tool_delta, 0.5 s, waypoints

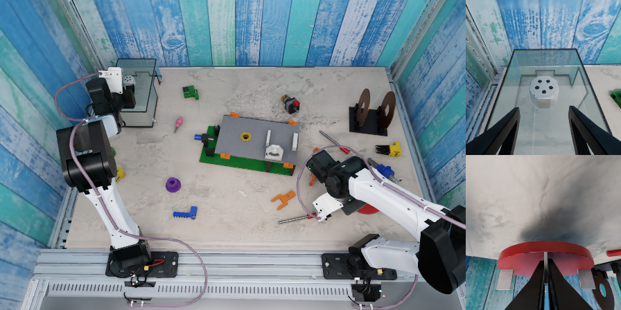R 327 869 350, 45 87 21, -44 2 90, 3. L -380 819 735, 2 38 93, 100 0 -2, 49. Camera 949, -1 87 49, 100 2 0

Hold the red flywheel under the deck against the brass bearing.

R497499495499500501497 L500501500500499500501
